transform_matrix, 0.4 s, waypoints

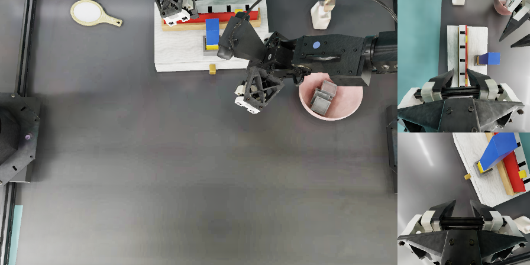R 127 -71 74, 16 39 -91, 92 -39 -1, 39. L 285 39 95, 3 -44 -90, -100 -9 2, 37. Camera -164 -9 804, 23 4 -97, 3 -100 -4
right matrix: 0.358 0.920 0.160 0.127 0.835 -0.392 0.387 -0.071 0.419 -0.005 -0.908 0.074; gripper: 0.039
left matrix: 0.091 -0.996 0.025 0.285 -0.892 -0.093 -0.442 0.039 0.442 0.017 -0.897 0.095; gripper: 0.037

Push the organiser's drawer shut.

right gripper: 0.040
left matrix: 0.065 -0.998 0.017 0.277 -0.890 -0.066 -0.450 0.044 0.450 0.015 -0.893 0.134
